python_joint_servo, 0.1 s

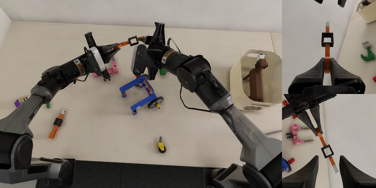R joints 38 90 -86 8 30 -66, 366 18 351, 64 58 -50, 67 -11 73, 35. L joints -8 89 -51 69 -47 -3, 398 108 289, 66 -74 -15, -56 -35 -75, 8. Camera -3 0 878, 37 2 -93, 6 -100 0
right.servo_j([0.662, 1.573, -1.509, 0.133, 0.524, -1.149])
right.gripper.move(0.035)
left.servo_j([-0.145, 1.561, -0.896, 1.204, -0.823, -0.054])
left.gripper.move(0.008)

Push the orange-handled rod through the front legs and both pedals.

right.servo_j([0.571, 1.472, -1.265, 0.501, 0.252, -1.168])
right.gripper.move(0.034)
left.gripper.move(0.000)
